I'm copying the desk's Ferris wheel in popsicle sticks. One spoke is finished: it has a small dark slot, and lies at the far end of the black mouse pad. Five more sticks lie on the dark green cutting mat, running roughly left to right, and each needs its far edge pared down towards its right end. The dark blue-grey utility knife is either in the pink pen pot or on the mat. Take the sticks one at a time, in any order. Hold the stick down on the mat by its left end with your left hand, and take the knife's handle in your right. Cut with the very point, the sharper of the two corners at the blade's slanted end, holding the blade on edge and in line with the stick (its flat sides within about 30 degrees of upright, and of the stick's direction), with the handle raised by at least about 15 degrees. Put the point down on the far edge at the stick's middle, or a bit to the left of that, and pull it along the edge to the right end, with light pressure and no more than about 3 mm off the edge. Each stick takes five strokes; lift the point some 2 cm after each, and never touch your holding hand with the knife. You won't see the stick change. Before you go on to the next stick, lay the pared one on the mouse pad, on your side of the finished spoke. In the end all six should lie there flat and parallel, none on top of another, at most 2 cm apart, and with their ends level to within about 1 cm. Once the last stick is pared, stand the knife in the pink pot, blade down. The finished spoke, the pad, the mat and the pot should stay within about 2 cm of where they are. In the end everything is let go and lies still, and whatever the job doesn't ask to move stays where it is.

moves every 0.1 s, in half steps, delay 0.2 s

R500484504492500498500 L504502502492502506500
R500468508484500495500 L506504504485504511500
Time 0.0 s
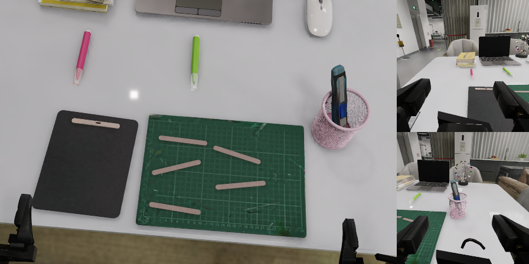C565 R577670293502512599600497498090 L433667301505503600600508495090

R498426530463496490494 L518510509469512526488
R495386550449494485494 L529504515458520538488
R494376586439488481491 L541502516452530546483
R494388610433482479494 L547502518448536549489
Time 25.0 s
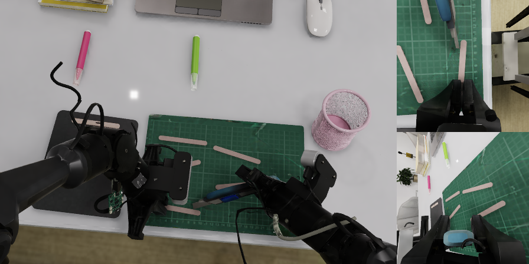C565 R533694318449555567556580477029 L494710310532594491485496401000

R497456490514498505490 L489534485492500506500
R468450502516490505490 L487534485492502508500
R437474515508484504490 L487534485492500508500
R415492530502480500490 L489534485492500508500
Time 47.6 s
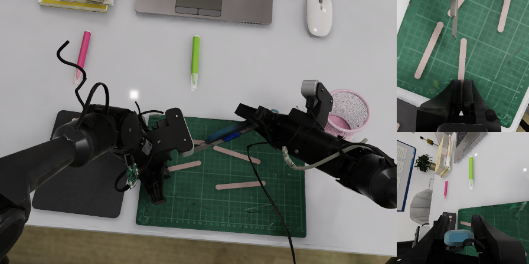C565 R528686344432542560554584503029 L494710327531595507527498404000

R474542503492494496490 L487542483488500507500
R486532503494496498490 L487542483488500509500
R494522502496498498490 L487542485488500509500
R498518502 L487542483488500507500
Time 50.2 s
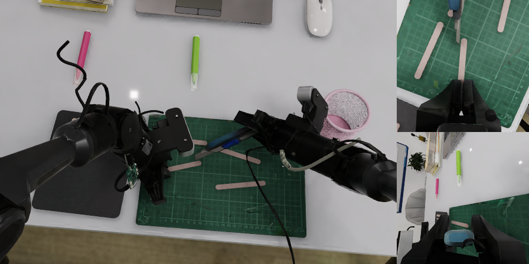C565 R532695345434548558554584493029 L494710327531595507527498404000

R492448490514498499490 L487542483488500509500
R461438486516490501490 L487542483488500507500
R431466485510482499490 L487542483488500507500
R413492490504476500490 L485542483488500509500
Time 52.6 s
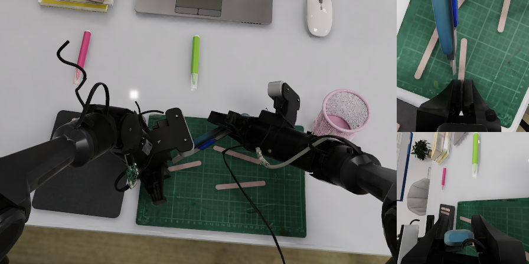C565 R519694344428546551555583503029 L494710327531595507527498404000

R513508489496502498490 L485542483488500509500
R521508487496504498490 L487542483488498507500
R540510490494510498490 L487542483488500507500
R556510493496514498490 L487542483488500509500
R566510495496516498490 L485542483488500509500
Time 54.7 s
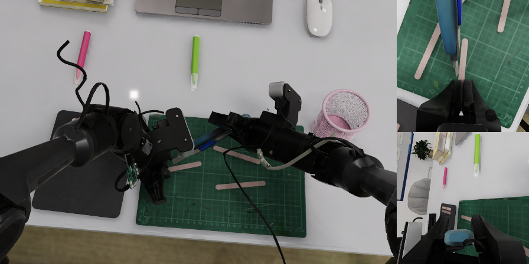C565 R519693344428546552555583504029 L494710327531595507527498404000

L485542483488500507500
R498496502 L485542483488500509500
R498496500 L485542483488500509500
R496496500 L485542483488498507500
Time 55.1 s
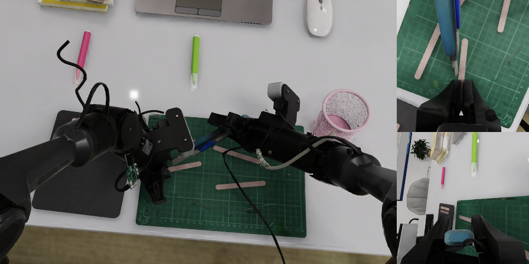C565 R519695344428546551555583503029 L494710327531595507527498404000

R496496500 L485540483488500507500
R498496500 L485542483488500509500
L485542483488500509500
L485542483488498507500
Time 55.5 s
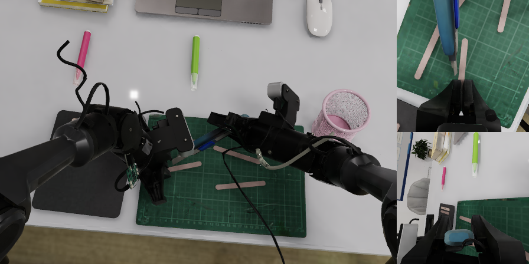C565 R519694344427545551555584504029 L494710327531595507527498404000

L485542483488500509500
L485542483488500509500
R500506500498500498490 L485542483488500507500
R500512502496500498490 L485542483488500509500
R502514498 L485542483488500509500
R506512496494502498490 L485542483488498507500
R514510491494504498490 L485542483488500509500
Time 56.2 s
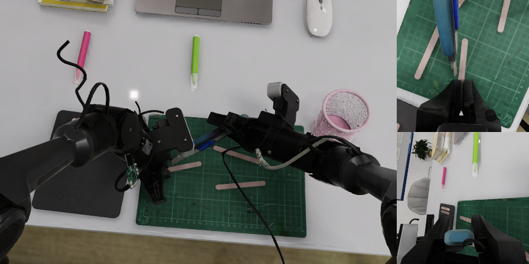C565 R519695344427545551555584503029 L494710327531595507527498404000

R523510489494506498490 L485542483488500509500
R542512490494510496490 L485542483488500507500
R562512495492516496490 L485542483488500509500
R570512496494518496490 L485542483488500509500
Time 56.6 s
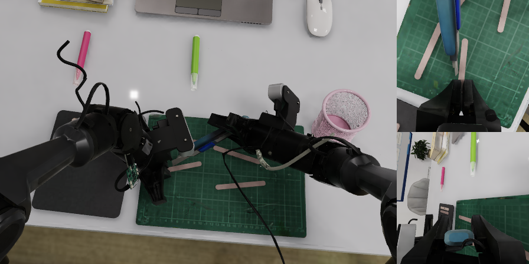C565 R520695344428546552554584501029 L494710327531595507527498404000

R570510496494518496490 L485542483488498507500
R568510499494516494490 L485542483488500509500
R566510501494516494490 L485542483488500509500
R548488498502512496490 L485542483488500509500
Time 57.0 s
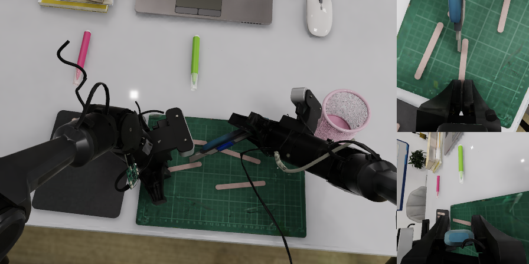C565 R530696344433547557554584494029 L494710327531595507527498404000

R530468494508508498490 L485542483488500509500
R517456489512504497490 L494512492496500502500
R513450489512504497490 L502484504504500498500
R514470491506504498490 L504484504504504498514
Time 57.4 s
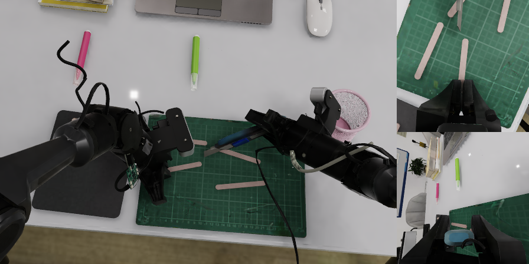C565 R536692344436546562554584494029 L494710327531595507527498404000

R512490493 L506484506504506498512
R512506493 L508484508506508498520
R512512493496504498490 L510484507506508496512
R510512495 L510486505504506496506
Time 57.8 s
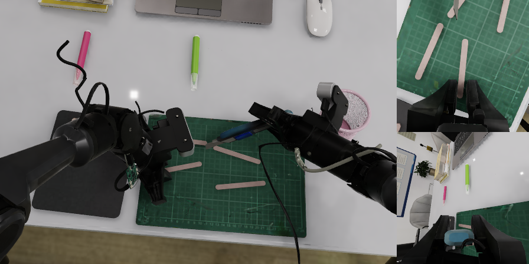C565 R536685344436542565554584499029 L494710327531595507526499403015

R510512495 L508486506
R508508498 L508486506
R506504500 L506488506
L506488504
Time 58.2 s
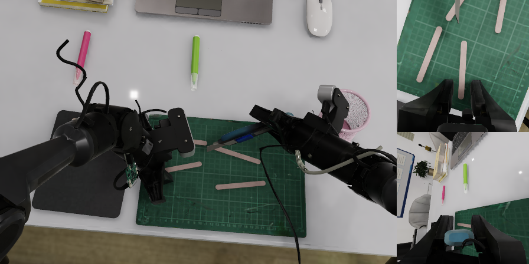C565 R537686343437543565554584497029 L495709328532594507523500403023

L504490504
L502492502
L500494500
L500496498
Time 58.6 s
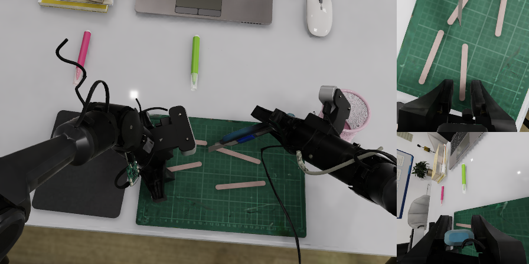C565 R538687343438544565555584496029 L496709328533594508523500403023

hold
hold
hold
hold
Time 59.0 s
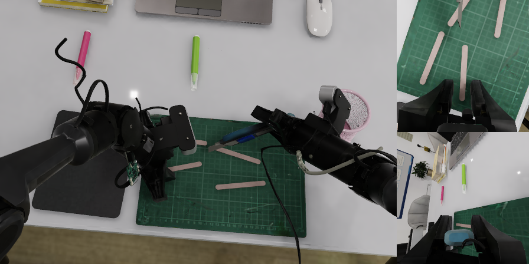C565 R538687343438543565555584496029 L496708328533594508523500403023

hold
L500508500498500502500
L502514498496502504500
L500522496494502504500
L496532494492502506500
L496536492492502506500
L496532492492502506500
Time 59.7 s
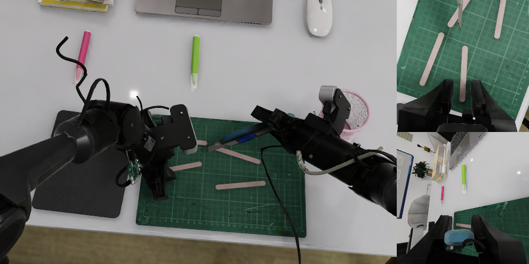C565 R538687343438543565555584496029 L496709329533594507522499403023

L496524494494502504500
L496522494496502504500
L496522492496502504477
L494522492496500504477
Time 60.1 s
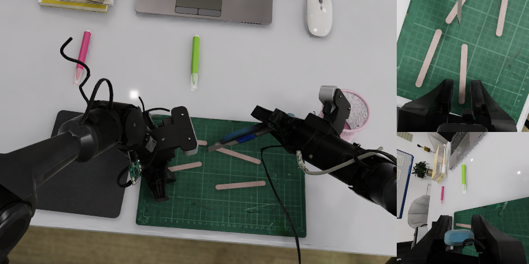C565 R538687343438543565555584496029 L496710328532594505522498403023

L494522492494500504491
L494522492494500504493
L494520492496500504493
L496520492496500504493
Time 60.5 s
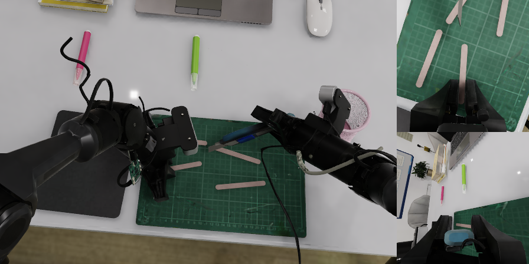C565 R538687343438543565555584496029 L496710329532594505522498403008

R500494498 L498506494498502502493
R502488498502504500490 L500492498502502500493
R495480510504512500490 L502476502506502498493
R487476521506520500490 L504458504510500495493
R478486531504520500490 L486444509510504495493
R474496537502516500490 L471438512506508498493
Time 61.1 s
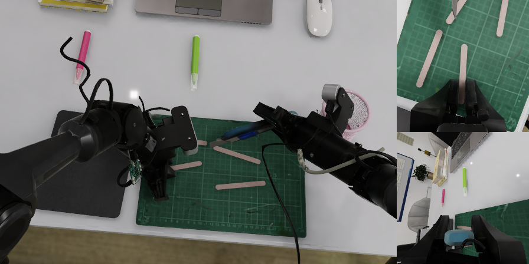C565 R538684344441543569555583495029 L496710329533594506522499402008

R472504537500510500490 L435454521502516500493
R472512533 L406466533500522502493
R475514523498500500490 L390478540500526502493
R477512517 L388484540500528500493
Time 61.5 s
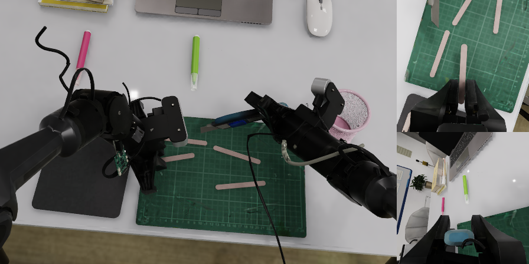C565 R535685349448543574554583490029 L490703331534594506517500401008

R481506511500494500490 L390488536498528500493
R482502509502494500490 L390496534496528500493
R486498507 L403508527494524500493
R486496505 L413516522496520500493
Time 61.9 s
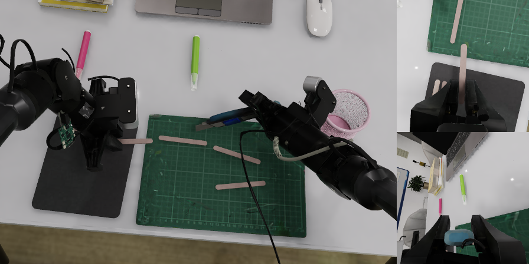C565 R533688351449545573555583488029 L471701339534594502503501400008

R486492505502494500490 L439522513496514500493
R486492505504494500490 L458524506496510498493
R486492505 L476516499496506498493
R488492503 L486510497496504498493
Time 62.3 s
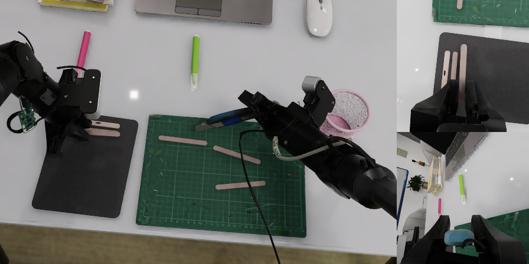C565 R533688351449545573555583487029 L458704344533594498494500400008

R488492503 L494502496
R492494500 L498498496
R494496500 L500496496
R496498500 L500494496
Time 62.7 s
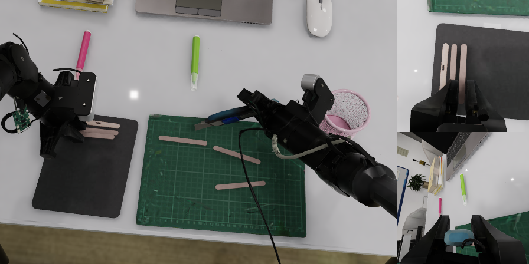C565 R532688352448545573555583489029 L455706344533594496492499400008

L500496494
L502496494
L502498496
L502498498
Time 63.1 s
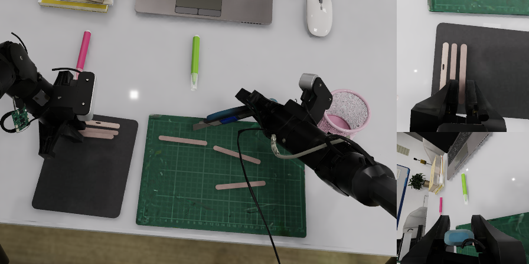C565 R531688352447544573555583490029 L455706344533594496492499400008

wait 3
L502502502500502500493
L504508504
L506514504500504500493
L506520504
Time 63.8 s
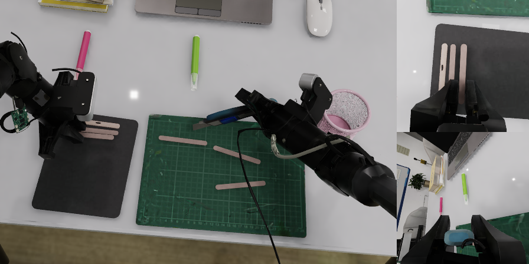C565 R531687352447544573555583490029 L455706344534594495491498400008

L504518504
L502514506
L502510506
L502508506
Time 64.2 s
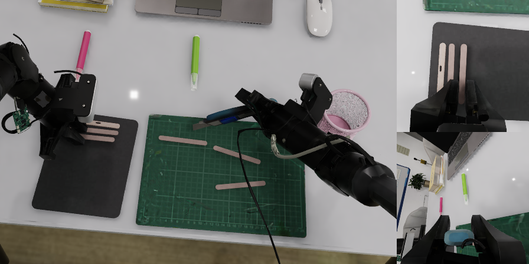C565 R531687352447544573555583490029 L456708343534594493490497401008

L502506506
L502506504
L502506504
L502504504
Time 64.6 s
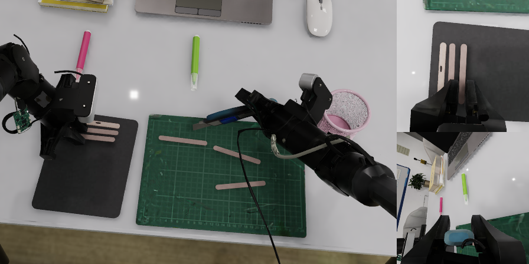C565 R531687352447544573555583490029 L456709344534594494490497401008

L502504502
hold
hold
hold
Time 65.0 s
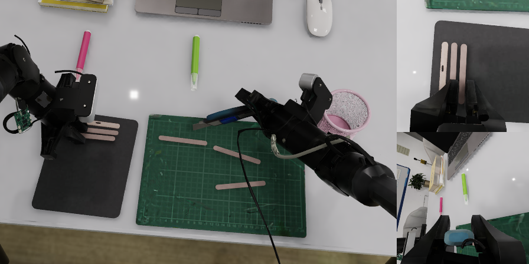C565 R531687352447544573555583490029 L456709344534594495490498401008

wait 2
L500500498500502500514
L500500498500502500510
L500500500500502500506
hold
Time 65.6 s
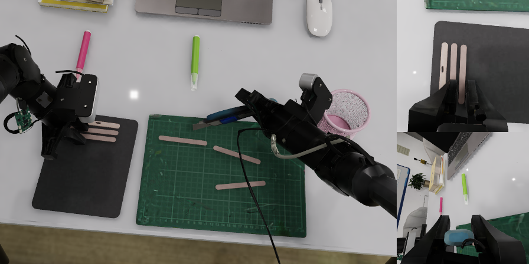C565 R531687352447544573555583490029 L456709344534594495490498401014

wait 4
L500492500
L500486500
L520466499
L538448498
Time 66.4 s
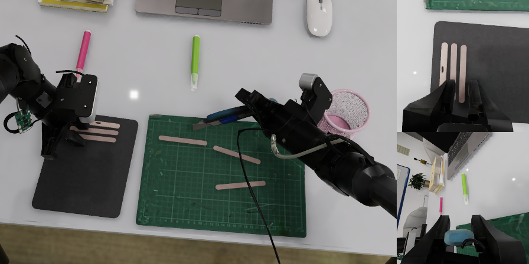C565 R531687352447544573555583490029 L456709344534594495489498401017

L580448498502500500493
L610458500502498500493
L632470501502498500493
L636478503
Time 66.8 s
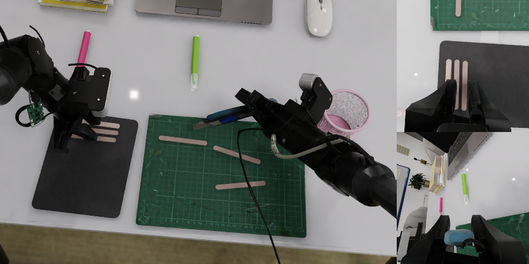C565 R531687352447544573555583490029 L465704345534594495488499401013

L628492503502498500492
L620500504502496500495
L584510506
L553518509504496500500
